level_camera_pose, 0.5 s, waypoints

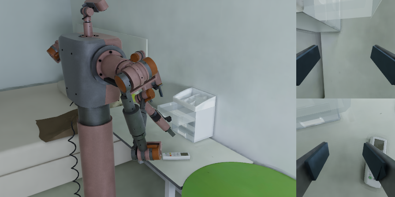R 127 724 1432, 60 77 22, 32 2 -95, 52. L 51 615 1699, 32 94 -9, -80 22 -55, 78. Camera 837, 0 34 94, 100 0 0
R532681608560577522532502405052 L513654675532594491420522445078

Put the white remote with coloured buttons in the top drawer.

R536693585526596502505500400052
